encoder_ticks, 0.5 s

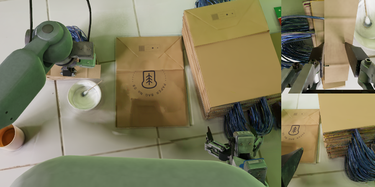R joints -115 73 28 122 11 -14 3, 288 -219 219, 78 10 -61, 14 -99 2, 101. L joints 37 -58 14 -77 44 28 69, 474 229 94, 14 0 -99, -99 -2 -14, 32. Camera 91 3 1196, 27 1 -96, 5 -100 0
738,2873,2368,3436,2172,1883,2082,101,2472,1389,2206,1175,2544,2369,2832,32

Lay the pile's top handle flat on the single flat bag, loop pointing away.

738,2873,2368,3436,2172,1883,2082,101,2466,1407,2204,1134,2546,2387,2862,31
